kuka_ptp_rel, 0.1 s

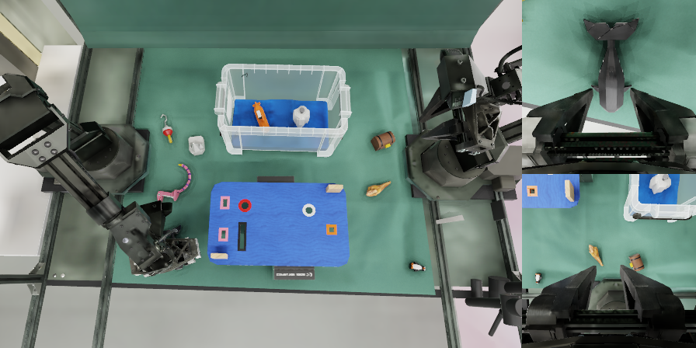R joints 16 -46 24 -6 86 14, -27 -274 311, 0 42 -91, 100 1 0, 30. L joints -52 12 29 1 52 -159, -259 255 31, 6 2 -100, 30 -96 -1, 45. Camera -302 24 873, 30 2 -95, 2 -100 -1

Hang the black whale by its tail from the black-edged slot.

L: PTP_REL {A1 0.01, A2 0.32, A3 0.03, A4 0.01, A5 -0.35, A6 0.01}
L: GRIP(45.8)
